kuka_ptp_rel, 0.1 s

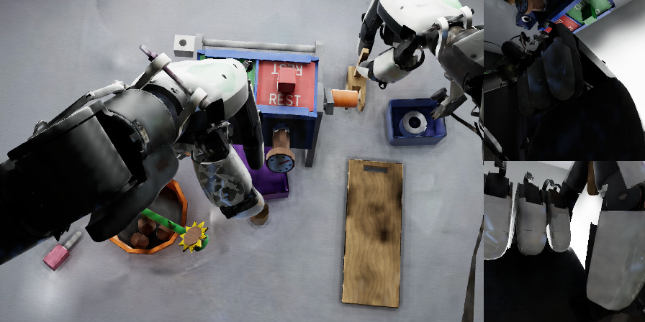R joints -27 -94 127 91 -18 -124, 620 -99 64, -15 81 -56, -99 -12 10, 8, tips 44 90 65, 45 56 70, 27 74 5, 40 74 -9, 51 73 -27. L joints -19 -67 51 23 73 -7, 381 31 285, -22 -87 -44, 89 0 -45, 37, tips 35 -105 71, 35 -41 72, 12 -75 5, 24 -76 -10, 38 -78 -26. Camera 229 24 890, 27 3 -96, 11 -99 0

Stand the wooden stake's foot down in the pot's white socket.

R: PTP_REL {A1 0.10, A2 0.15, A3 -0.05, A4 0.48, A5 0.08, A6 -0.05}
R: GRIP(0.0)
L: GRIP(43.9)
